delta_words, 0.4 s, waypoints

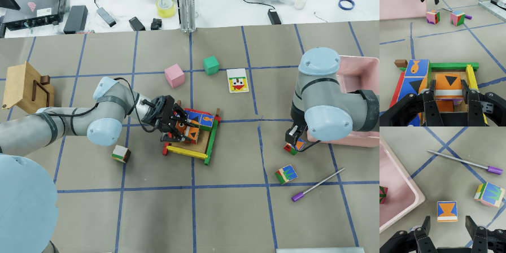R 320 711 281, 19 97 -17, -68 0 -73, 65. L -30 739 309, 77 61 -19, -24 0 -97, 45. Camera 801, -4 91 41, 100 4 0

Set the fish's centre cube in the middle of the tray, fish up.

R right 0 open 1 L down 7 near 1 tipaway 0 close 40
